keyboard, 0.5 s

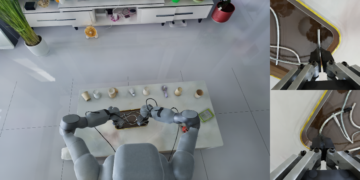R 94 1440 368, -1 100 0, -67 0 75, 3. L -147 1443 354, 0 100 0, -71 0 -71, 3. Camera 1477, 1 90 44, 100 -1 0

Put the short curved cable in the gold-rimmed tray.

R> f16 s1 z13 L> f16 s1 z13
